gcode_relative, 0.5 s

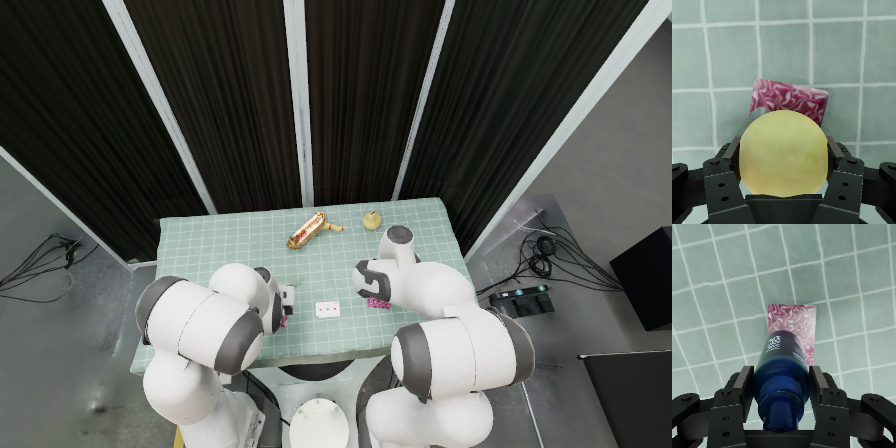R 405 -209 129, -1 0 -100, -100 8 1, 37. L 315 165 33, 0 -1 -100, -99 -10 0, 52. Camera -82 -40 1265, 54 0 -84, 3 -100 2

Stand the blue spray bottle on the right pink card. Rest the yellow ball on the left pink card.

T1 G91 G1 X-8.3 Y-2.9 Z-15.5 A0.0 B0.0 C0.0 S0.0
T2 G91 G1 X0.0 Y-0.2 Z0.0 A0.0 B0.0 C0.0 S11.3
